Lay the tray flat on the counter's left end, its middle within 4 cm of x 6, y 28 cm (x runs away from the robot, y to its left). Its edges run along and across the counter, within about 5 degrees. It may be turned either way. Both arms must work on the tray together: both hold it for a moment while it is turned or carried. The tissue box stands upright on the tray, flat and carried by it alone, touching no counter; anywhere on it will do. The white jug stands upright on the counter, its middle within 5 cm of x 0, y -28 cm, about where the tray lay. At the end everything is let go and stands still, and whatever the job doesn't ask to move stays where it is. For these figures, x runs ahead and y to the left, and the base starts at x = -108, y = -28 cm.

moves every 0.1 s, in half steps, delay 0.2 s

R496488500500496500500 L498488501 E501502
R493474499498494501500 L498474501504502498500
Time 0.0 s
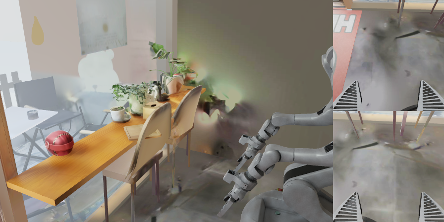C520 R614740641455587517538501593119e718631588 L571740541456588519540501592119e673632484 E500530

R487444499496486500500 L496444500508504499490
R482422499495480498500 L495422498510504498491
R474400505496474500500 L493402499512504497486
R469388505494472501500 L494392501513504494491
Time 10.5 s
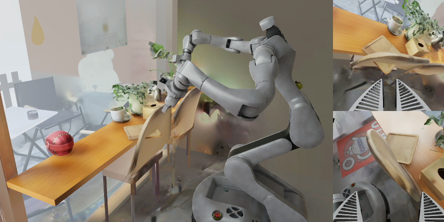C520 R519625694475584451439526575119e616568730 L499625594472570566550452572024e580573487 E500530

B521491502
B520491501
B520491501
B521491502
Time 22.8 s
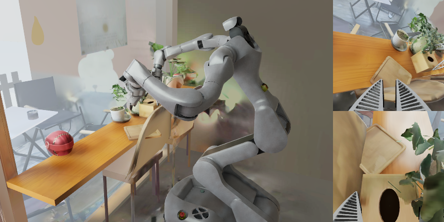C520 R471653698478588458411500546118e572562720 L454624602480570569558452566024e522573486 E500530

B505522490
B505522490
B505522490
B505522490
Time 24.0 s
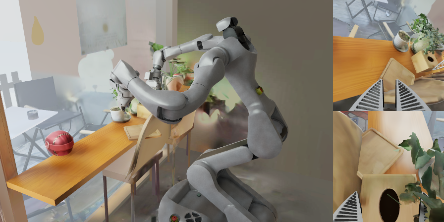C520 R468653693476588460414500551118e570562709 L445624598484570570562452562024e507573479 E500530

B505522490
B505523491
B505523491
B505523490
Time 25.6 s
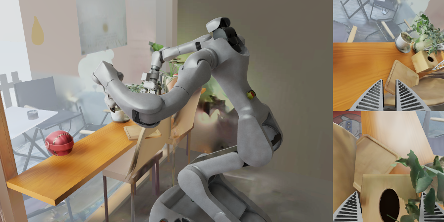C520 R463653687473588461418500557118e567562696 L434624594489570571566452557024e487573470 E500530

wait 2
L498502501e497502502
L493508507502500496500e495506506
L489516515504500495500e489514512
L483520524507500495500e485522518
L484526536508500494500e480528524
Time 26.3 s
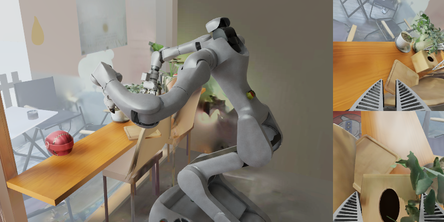C520 R463653687473588462418500557118e566562695 L433626595491570571565450557024e485574471 E500530

L482532547507502493500e473532531
L481534557509502491500e467534540
L482534569510504493500e463534545
L492540576510508493500e459532553
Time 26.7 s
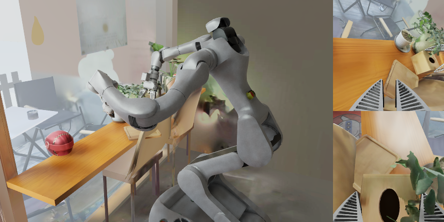C520 R463653687473588462418500557118e566562695 L431635602496568573563445555024e481580476 E500530

L496540586508512494500e453528562
L505540591504514495500e450522572
L512538594503516498500e447514578
L516538593500520500500e448506580
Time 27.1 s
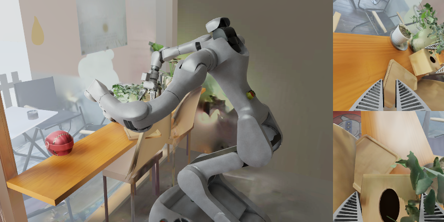C520 R463653687473588462418500557118e566562695 L432647616505565575563439549024e473585487 E500530

L519538587497522502500e447496585
L519534579496522505500e450488586
L520534567493524507500e455480583
L514534556490524510500e460474582
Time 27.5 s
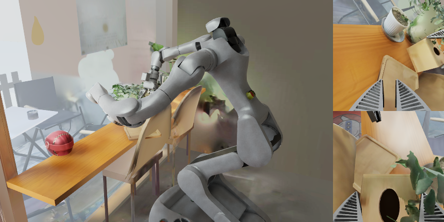C520 R463653687473588462418500557118e566562695 L438659632517568572569440541024e463587503 E500530

L506526544489522512500e463468577
L502524530489522512500e469466568
L493522522489520512500e475466562
L489516515489516512500e481468553
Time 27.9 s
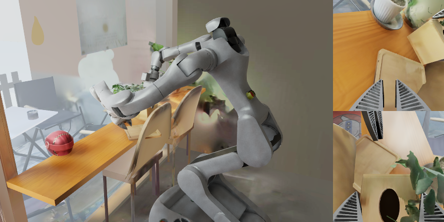C520 R463653687473588462418500557118e566562695 L443670640524575562578448534024e456583518 E500530

L485510510491512511500e485470542
L486504505494508509500e489476530
L488500504496504505500e494486516
L491496504e497494509
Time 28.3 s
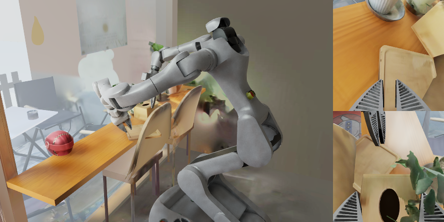C520 R463653687473588462418500557118e566562695 L442675641524581553585455529024e452578527 E500530

hold
hold
hold
hold
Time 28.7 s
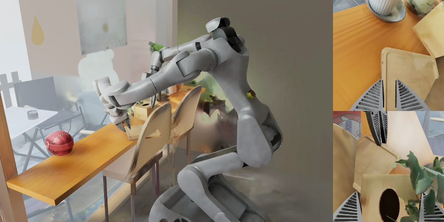C520 R463653687473588462418500557118e566562695 L441675642523582552586457528024e452576529 E500530

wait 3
L500502500
L499504498
L499504498
L499504498501502502500
L497506500e494482499
L498504501e494480502
L489492508
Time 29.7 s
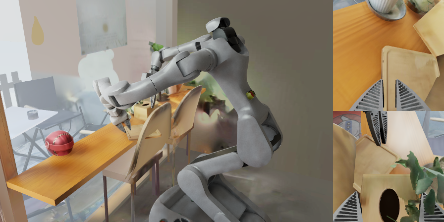C520 R463653687473588462418500557118e566562695 L441676641524583551586458527024e451575529 E500530

L492496506
L497502502
L500502503
L500504503
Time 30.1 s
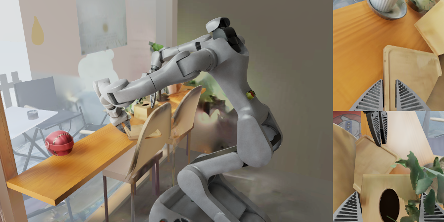C520 R463653687473588462418500557118e566562695 L440677641524583551587458527024e451573530 E500530

L500504503e497488502
L500504503e497486502
L490494507
L493498505
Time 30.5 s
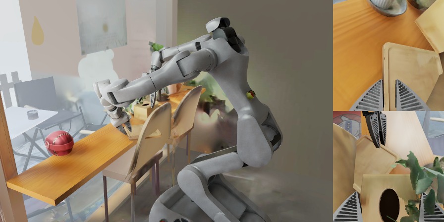C520 R463653687473588462418500557118e566562695 L442678641524583551587458527024e451573530 E500530

hold
L500502503
L500506500
L501506502
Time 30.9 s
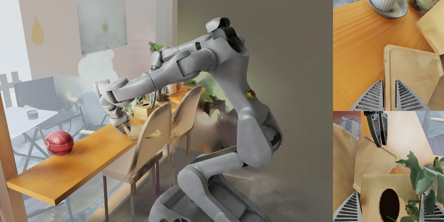C520 R463653687473588462418500557118e566562695 L440678641523583551587458527024e450572530 E500530

L501506502
L500506500
L501506502e498492504
L501506502e498490504
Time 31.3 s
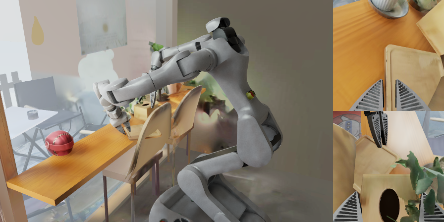C520 R463653687473588462418500557118e566562695 L440679641523582552587458527024e450572530 E500530

L500500500
L500500500
L500500500
L500498500
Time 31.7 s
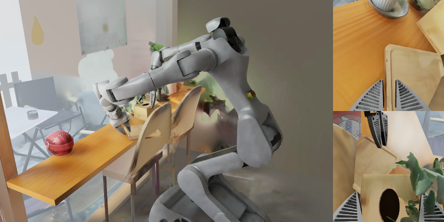C520 R463653686473588462418499557118e566561695 L440679641523582552587458527024e450571531 E500530

hold
L500498500500500500490
L500498500500500500490
L497498500500500500490
L496498498500500500495
L496500498
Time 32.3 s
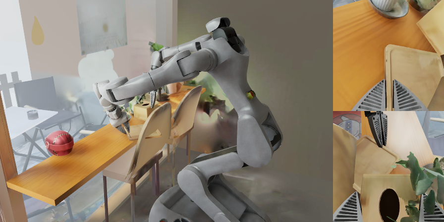C520 R463653686473588462418499557118e566561695 L440679641523582552587458527012e450571531 E500530

hold
R498502494 L492500499
R496502491 L489500498
R492500481500498500490 L482500498500502500500
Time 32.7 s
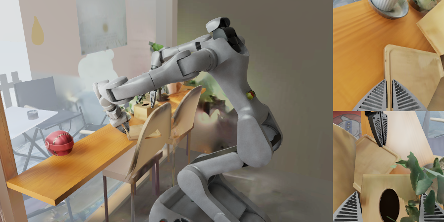C520 R463653686473588462418499557118e566561695 L440679641524582552587458527009e450570531 E500530

R487500475e486488498 L476500497
R488500476e486486498 L474500498
R488500479502498499490 L474500498
R488500476 L475500496
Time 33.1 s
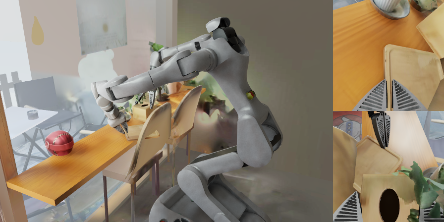C520 R462653683473588461417499556118e565561695 L438679640525582551586457526009e450569532 E500530

R489502474500498497490 L472500495
R489502474 L472500495
R492502481 L481500497
R492502481500498500490 L479500495
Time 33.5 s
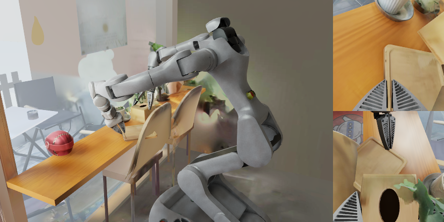C520 R459653678474588461416500555118e563559694 L433678639525582552586457526009e450568534 E500530

R488500476 L477502492
R488500472 L474502491
R488502472500498500490 L473502489500498503500
R488502472 L473502489
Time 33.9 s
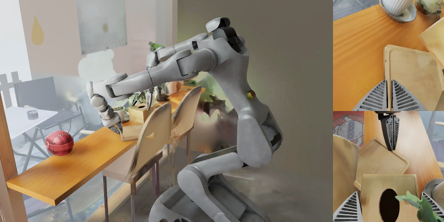C520 R457653674475588461416500554118e561559693 L430678638525582552586457526008e449567535 E500530

R487502475 L478502489500496503500
R490502475499498498490 L476502487
R489502474 L477502484498494501500
R489504471 L479504483
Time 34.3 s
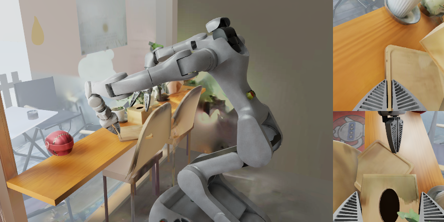C520 R455653669475588461415499552118e558559693 L426678636523582552586458528008e449566535 E500530

R489506471499498498490 L475504481500494500500
R490506468 L475504481501494502500
R492504474 L479502483500494503500
R491504477502498499490 L482500485500494500500
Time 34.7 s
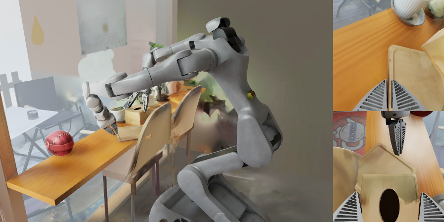C520 R452652664475588460414499551118e556559691 L423678634522582553585457530008e449566534 E500530

R491504472 L487500485502494499500
R488504469 L486502480500492500500
R488504469500498500490 L485502481500492500500
R489504471 L486500480500492500500
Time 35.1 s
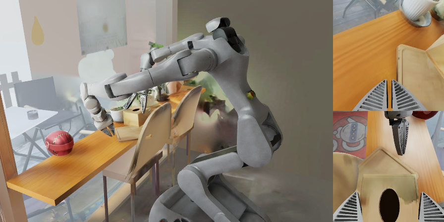C520 R450653659476588460413499550118e553559690 L419678630519582553584459534008e449566531 E500530

R492504474499498498490 L489500484502492499500
R492504474 L490502482500492497500
R491506472499498498490 L491502480499492498500
R489506471 L491500480500490500500
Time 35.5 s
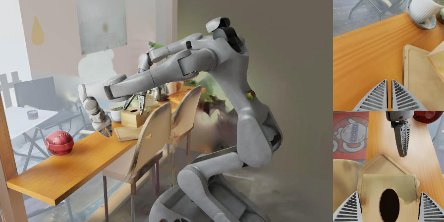C520 R447652654477588459412499548118e550559688 L416678627516582555582459539008e449566526 E500530

R488506472500498500490 L492502479500490500500
R489504474 L491506477500492500500
R491504477 L492502481500492500500
R491506477499498498490 L493500480500492500500
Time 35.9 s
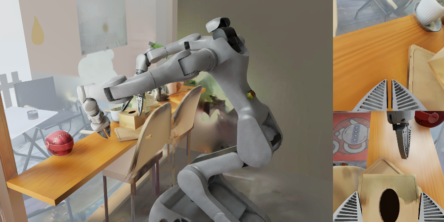C520 R445652648477588459412499547118e547559686 L414678623512582555580459544008e450567522 E500530

R491506472 L495502479500490500500
R489504471 L494502477502490499500
R490504468499498498490 L494502477502490499500
R489506474 L491502477500490500500
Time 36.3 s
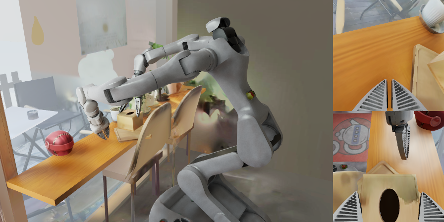C520 R443653644478588459411499546118e544560685 L412678620509583556577459548008e451567518 E500530

R490506475502498499490 L493502480500490500500
R491504477 L496502481500490500500
R489504474 L497502478500490500500
R489504474499498498490 L496502476500488500500
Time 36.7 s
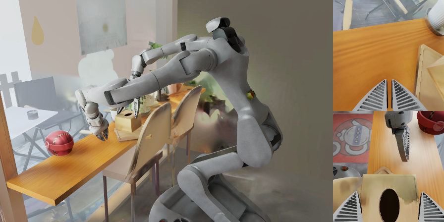C520 R440653638479588458410499544118e541560682 L411678615505582556573458554008e453567512 E500530

R488506472 L496500476500488500500
R489506471 L497502475500488500500
R492504471500498500490 L498502480500490500500
R492504474 L500502478500490500500
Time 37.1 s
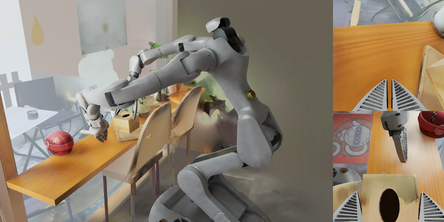C520 R438653633479588458410499543118e537561679 L410678611501583556569458559008e454567506 E500530

R489504474500498500490 L500500478500488500500
R489504471 L501500473500486500500
R489506471499498498490 L501502473501486502500
R489506471 L501502473501486502500
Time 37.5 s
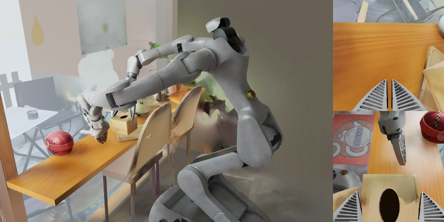C520 R436653629480588458409499542118e535561677 L410678607497583556565458564008e456567502 E500530

R493506476499498498490 L502502474500488500500
R494504475 L503500476500488500500
R491504472500498497490 L504500478500488500500
R491504470500496497490 L504500478500486500500
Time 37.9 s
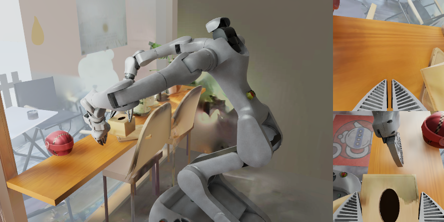C520 R433653623480588457408499540118e531562672 L411678602492582556558458570008e460565495 E500530

R491506470 L504500478500486500500
R491506472 L504500478500488500500
R492506474500498500490 L504500478500488500500
R494506477 L503500481501488502500
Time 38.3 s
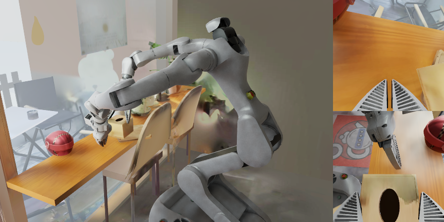C520 R430653618482588457408499539118e528563668 L412678598487582555552458575008e462563491 E500530

R493506480 L506500484501490502500
R495506482500498500490 L507502485500492500500
R496506483 L507502485500492500500
R497504485 L505502487500492500500
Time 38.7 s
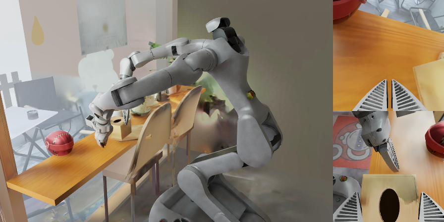C520 R429653613482588457407499538118e526564665 L413678594482582554546458578008e465560488 E500530

R497504485 L505504487499492498500
R498504487500498497490 L505502489499494498500
R499504491 L504502492
R498504490 L505502494500496500500e510504490
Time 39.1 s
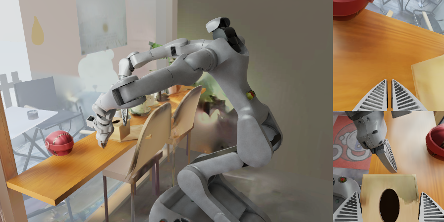C520 R427653611482588457407499537118e525564662 L414678592480582553542458580008e466559486 E500530

R498506490 L505502494500494500500e510504490
R500504490 L519518485498494497500
R500504490 L514512488
R499504491 L504502495500496500500
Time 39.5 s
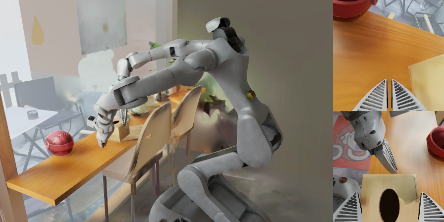C520 R426653609483589457407500537118e523565660 L414678591478582552540459582008e467559485 E500530

R499504491 L502500496
R500504493500498500490 L504502495502496499500
R501504494 L509508491
R501502494 L514516488499496498500
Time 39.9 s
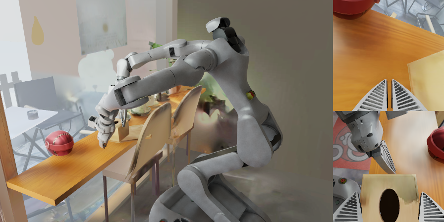C520 R426654608483589457407499536118e523565659 L414677590477582552539458582008e468559484 E500530

R501502494 L509510491
R500504493 L511510492
R501504494 L507506495499498498500
R501504494 L507506495
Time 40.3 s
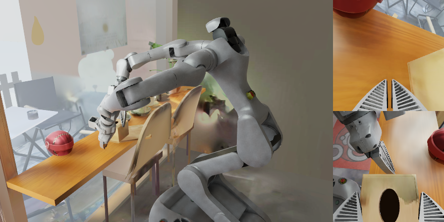C520 R425654607483589457407499536118e522565658 L415678589476582552537458583008e470560483 E500530

R501502494 L504500499500496500500
R501502494 L502498499
R501504494 L509506491
R501504494 L509508491499496498500
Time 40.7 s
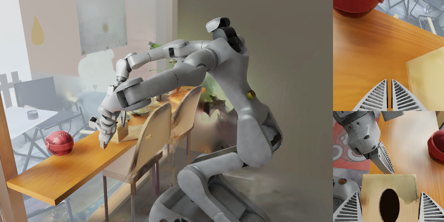C520 R425654606483588457407499536118e522565657 L415678589475582552536458584008e470560482 E500530

R501504494 L509510491
R500504497 L507506495
R502504499
R502504499
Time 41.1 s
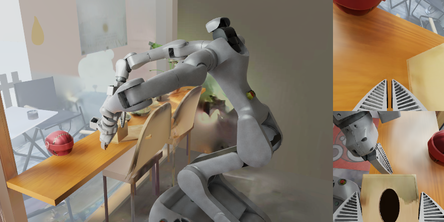C520 R425654605483588457407499536118e522566656 L416678588474582551534458584008e471560482 E500530

R504504499
R504504499
R502502499
hold
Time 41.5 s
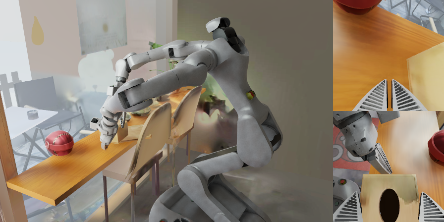C520 R425654605483588457407499536118e521566656 L417679588474582551534459584008e472560481 E500530

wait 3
R498500501e500502500
R491496504497504502490e503498508
R480490507495510506490e508492521
R473486517494518509490e515486536
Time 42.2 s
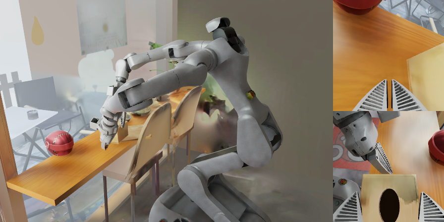C520 R425654605483588456407500536118e522566657 L417679588474582551534459584008e472560481 E500530

R470482526494524512490e519480545
R473484541492528510490e527476552
R478482552493534507490e531474554
R483482563495538506490e535472556
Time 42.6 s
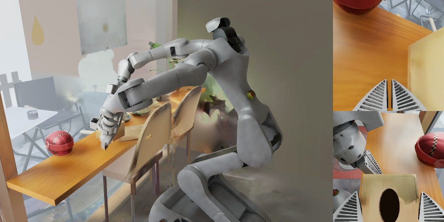C520 R420651606473585454411496546118e524564661 L417679588474582551534459584008e472560481 E500530

R499490572498540504490e540470557
R513496581498542501490e546468558
R530500584498542497490e549468556
R545504588501540494490e551470552
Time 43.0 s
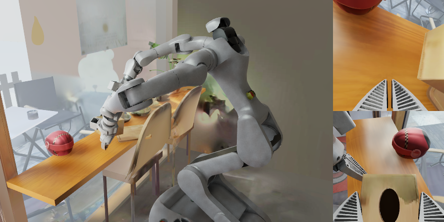C520 R417649617457581460428496569118e532559673 L417679588474582551534459584008e472560481 E500530

R560510585503538490490e552472547
R569514578505536489490e550476541
R574514571506532488490e547478536
R575512558504526488490e542482529
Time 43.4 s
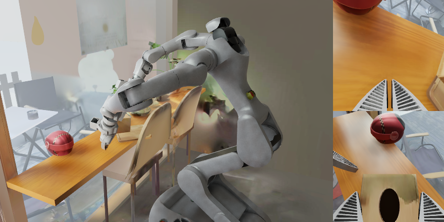C520 R427651632451583473450499586118e541553683 L417679588474582551534459584008e472560481 E500530

R568510548504520488490e536486524
R552508537504514492490e529490517
R533506523504508495490e517492510
R515502511e508496504
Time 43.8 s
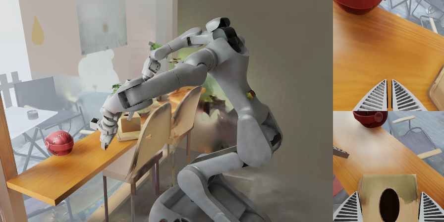C520 R440653642454587483465500594118e549551688 L417679588474582551534459584008e472560481 E500530

R503500508
R502500506
R502500506
R501500504
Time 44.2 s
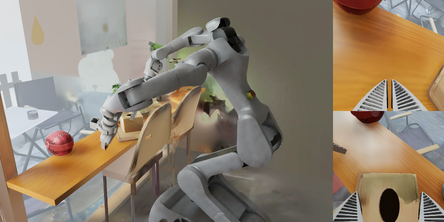C520 R443654643455588485467499594118e550550689 L417679588474582551534459584008e472560481 E500530

R501500504
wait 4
R498510501
R497520500500502500490
R498528497
R495526493
R497520495
R498516497
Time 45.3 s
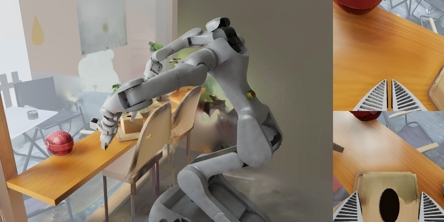C520 R443657644455588486468499595118e550551689 L417679588474582551534459584008e472560481 E500530

R499510498
R496506498
R496504498
R496504498
